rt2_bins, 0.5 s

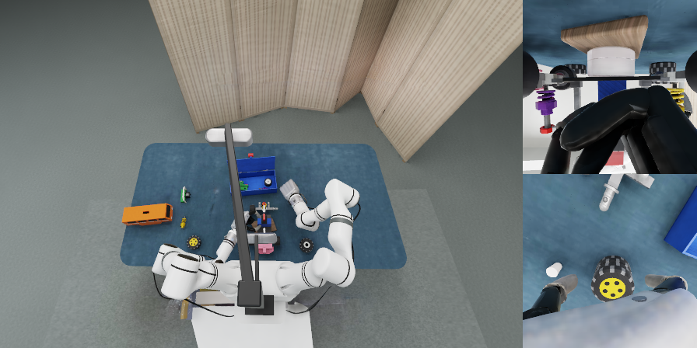R 412 -161 88, 0 -11 -99, 90 43 -5, 82, tips -4 75 143, -13 146 153, -14 79 81, -30 80 71, -46 83 61. L 282 2 79, 1 -95 -30, 100 1 0, 30, tips 0 91 123, 20 120 148, 18 80 81, 34 81 71, 54 79 71. Camera -100 -13 1288, 48 0 -88, -2 -100 -1

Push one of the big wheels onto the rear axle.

0 136 115 124 82 101 124 25 128 128 128 128 128 128 128 128 128 128 128 128 128 128 128 128 128 128 128 128 128 255 128 128 128 128 128 128 128 128 128 128 128 128 128 128 128
